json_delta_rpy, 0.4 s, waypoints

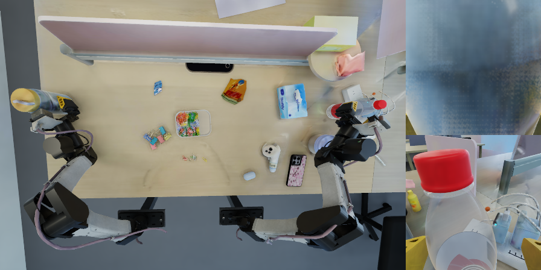R 486 -639 149, 76 -63 -16, -64 -77 0, 86. L 508 537 78, 87 49 -5, 49 -87 0, 83. Camera 459 1 762, -10 -6 -99, 1 -100 6

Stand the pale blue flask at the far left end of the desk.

{"right": {"position": {"x": 8.3, "y": -7.2, "z": -7.5}, "rotation": {"roll": 0.8, "pitch": 0.9, "yaw": 0.3}}, "left": {"position": {"x": -0.1, "y": -1.0, "z": -5.5}, "rotation": {"roll": -0.1, "pitch": 0.4, "yaw": -0.3}, "grip": 0.72}}
